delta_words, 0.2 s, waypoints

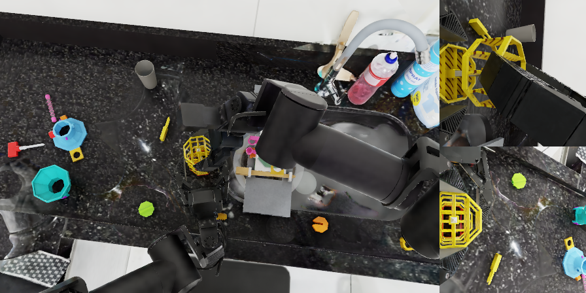R -56 763 234, -49 87 -7, -13 0 99, 71. L -52 841 247, -13 28 95, 99 0 14, 85. Camera 884, 0 95 31, 100 0 0

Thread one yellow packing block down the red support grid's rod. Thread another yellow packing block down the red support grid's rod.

R up 1 away 1 tipaway 0 close 15 L left 1 tipaway 0 open 1
